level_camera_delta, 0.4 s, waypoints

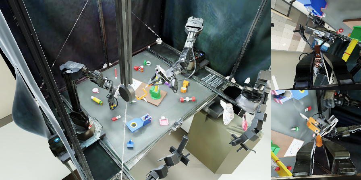R 85 778 828, -79 59 -15, -55 -80 -26, 14. L -8 857 805, 91 28 -30, 15 45 88, 12. Camera 1017, 0 71 71, 100 0 0

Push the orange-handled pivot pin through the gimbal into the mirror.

R505499499500498499486 L500500500500500500488
